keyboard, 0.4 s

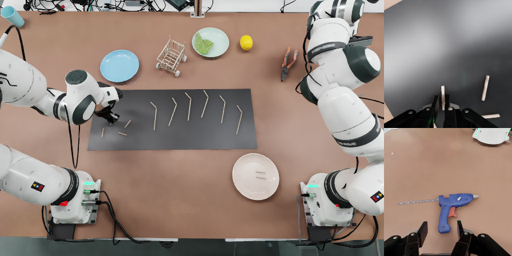R 697 924 625, 14 74 -66, -98 0 -21, 54. L -382 996 421, 0 100 -1, 92 -1 -40, 15. Camera 1017, 0 93 36, 100 0 0

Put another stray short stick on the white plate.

R> x1 L> r1
